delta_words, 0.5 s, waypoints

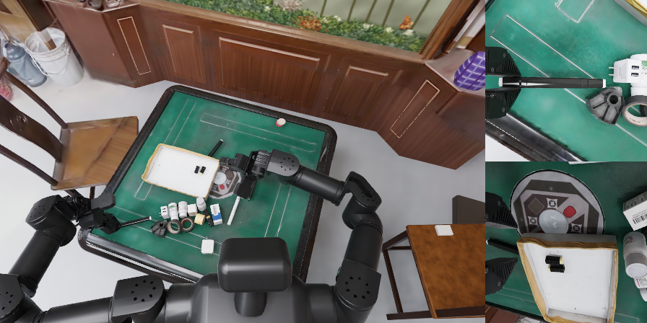R -54 1086 589, -47 78 41, -81 -57 17, 39. L -485 1141 345, 20 98 5, 27 -1 -96, 15. Camera 1207, 1 87 49, 100 -1 0

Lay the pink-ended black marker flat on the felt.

R left 16 up 26 away 7 tipaway 4 ccw 1 tipleft 7 open 1 L left 1 up 32 away 1 tipaway 0 close 15
